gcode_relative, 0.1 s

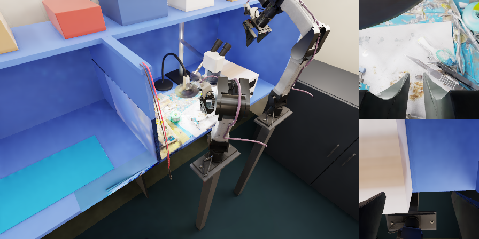R 274 -280 307, 50 -1 -86, -3 -100 -1, 87. L 252 79 37, 84 -6 -54, 0 -99 11, 17. Camera -284 658 713, 56 -44 -70, -62 -79 0

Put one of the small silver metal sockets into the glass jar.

T2 G91 G1 X0.2 Y-2.3 Z-0.8 A0.1 B0.3 C-0.5 S18.7
